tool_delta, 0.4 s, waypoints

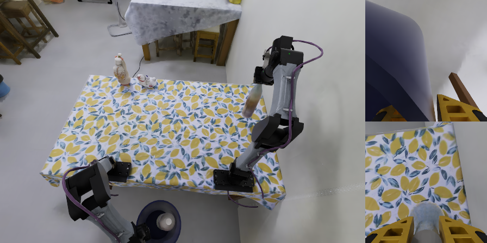R 380 540 550, 17 87 47, 97 -7 -22, 19. L -175 896 -67, -9 100 -3, -92 -10 -38, 11. Camera 842, 2 86 51, 100 -2 0

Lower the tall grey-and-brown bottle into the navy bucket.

R424407427535505442481 L500500500500500500489
